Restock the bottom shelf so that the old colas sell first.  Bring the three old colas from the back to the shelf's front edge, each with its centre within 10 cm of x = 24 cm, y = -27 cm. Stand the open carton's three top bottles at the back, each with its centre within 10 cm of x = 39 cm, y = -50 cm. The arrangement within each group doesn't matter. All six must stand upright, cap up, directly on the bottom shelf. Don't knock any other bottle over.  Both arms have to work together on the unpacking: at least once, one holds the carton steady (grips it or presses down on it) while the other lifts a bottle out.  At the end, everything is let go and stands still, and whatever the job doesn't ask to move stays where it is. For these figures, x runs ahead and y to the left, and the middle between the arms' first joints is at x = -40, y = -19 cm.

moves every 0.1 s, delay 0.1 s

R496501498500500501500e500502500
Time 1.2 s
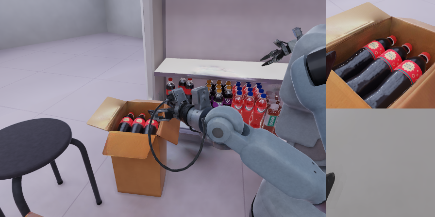C530 R648594537424560527533500594102e752561441 L495592408445529578582501558101e607602301

R486503494500499504500e498506500
R470505487499498508500e497512499
R456505480498498513500e495518500
R445501472496498517500e493523499
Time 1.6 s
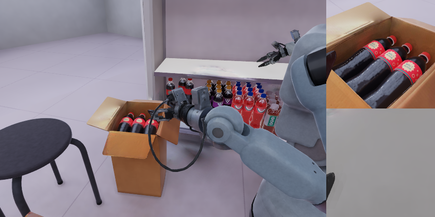C530 R640595535419553526532502595102e751565441 L495592408445529578582501558101e607602301

R437495466495498519500e491526500
R432487462494498522500e489529502
R432478458492498524500e487530502
R437472458490499524500e486530503
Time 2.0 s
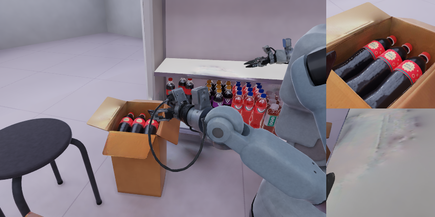C530 R615591523407530522528518594102e747575441 L495592408445529578582501558101e607602301

R443466459489500523500e485529503
R451464461487500521500e485527504
R460464465487500519500e486524504
R470468471489500515500e488519504
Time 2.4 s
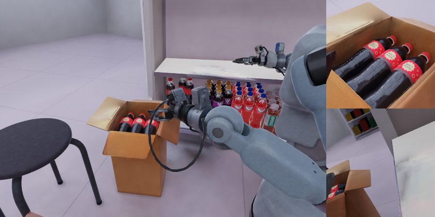C530 R595580510402505521522537590102e742585442 L495592408445529578582501558101e607602301

R479476477491500511500e490514503
R488485486495499507500e494509502
R495493494498499503500e497504501
R499498499
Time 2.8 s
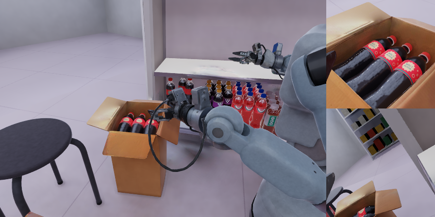C530 R586570502403492521514551585102e738590443 L495592408445529578582501558101e607602301

hold
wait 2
R496504497498501501493
R493508495497503501493
R486516491497504500488
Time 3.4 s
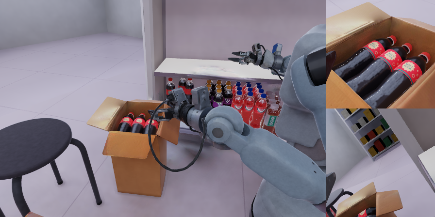C530 R585571501403491523515552584099e737592443 L495592408445529578582501558101e607602301

R480521488497505500492
R471528487496507498488
R465533489497508496492
R460532490499508493489
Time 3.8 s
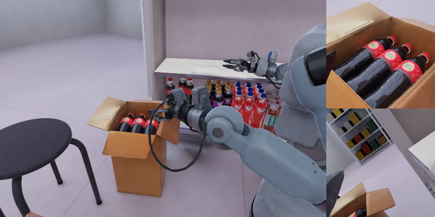C530 R578579499405494532524554581088e733598441 L495592408445529578582501558101e607602301

R458533494501509491492
R458531498503510490488
R457533501504511488492
R459532504506512486489
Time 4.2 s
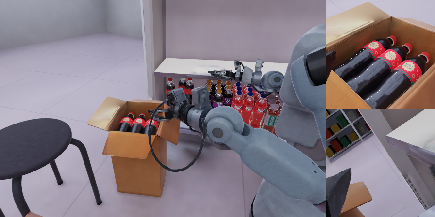C530 R561594499413507548546546576073e712615442 L495592408445529578582501558101e607602301

R460531507507512486492e439526513
R463531511508513487488e442519519
R466530514510514486492
R473531516511516488495
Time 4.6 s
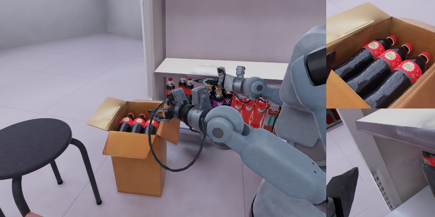C530 R549605504425516564566529570062e691624445 L495592408445529578582501558101e607602301

R479530520511518489500e449506513
R488532523512520491500e454502519
R492525526514520494500
R500525524513519497500
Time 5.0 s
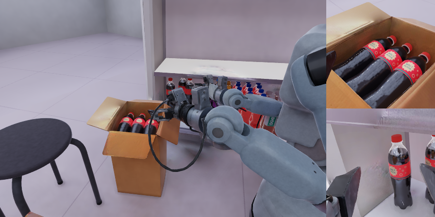C530 R542617514451512586587506548058e668627449 L495592408445529578582501558101e607602301

R507522523512518500500e470497513
R509518518509513500500e479497517
R506510513507508500500
R504505507504505501500
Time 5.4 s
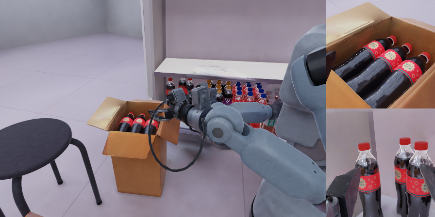C530 R545623522471499596596501529058e658627452 L495592408445529578582501558101e607602301

R501503502
hold
hold
hold
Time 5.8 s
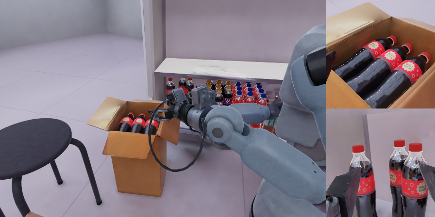C530 R546624523474496597597501526058e655626453 L495592408445529578582501558101e607602301

R500503508500501499500e496499504
R499508527500505499500e486496512
R500512550501510499500e473492521
R503512567502514499500e464487527
R507510570501515499500e462484528
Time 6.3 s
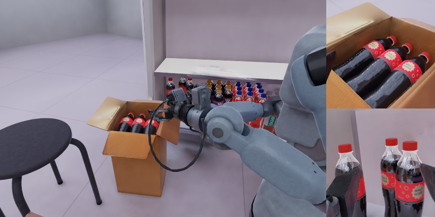C530 R546628536483496599599500517058e649624458 L495592408445529578582501558101e607602301

R510506560500514499500e467484524
R509503540500510500500e478488516
R503501517500504500500e490494507
R501502504
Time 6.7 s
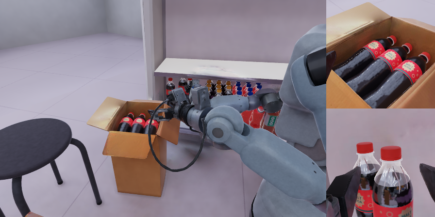C530 R549630556499495600600500501058e638619466 L495592408445529578582501558101e607602301

hold
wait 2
R500501511501498500500e502500503
R499501535503494500500e508500509
R503499554504492500500e513500515
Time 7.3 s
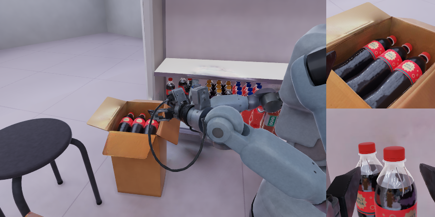C530 R548630557498495600600501502058e638619467 L495592408445529578582501558101e607602301

R509499547503495500500e512499514
R507499522e506500506
R501500505
hold
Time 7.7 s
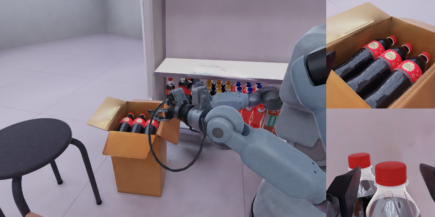C530 R550630573490491599599500510058e642619471 L495592408445529578582501558101e607602301

hold
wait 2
R499500500501500500460
R500500500501500500460
R500500500500500500460
